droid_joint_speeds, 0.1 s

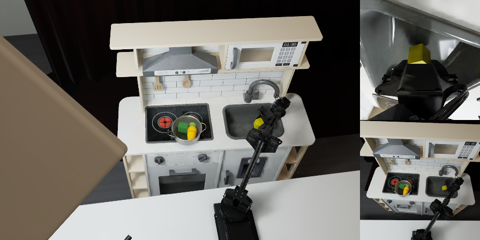R joints -36 32 -17 24 87 36, 350 -176 49, 8 45 -89, -96 -20 -19, 38. Camera -505 271 1289, 59 -7 -80, -12 -99 0

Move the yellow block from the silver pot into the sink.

[0.00, 0.08, 0.02, -0.02, -0.06, 0.07, 1.00]
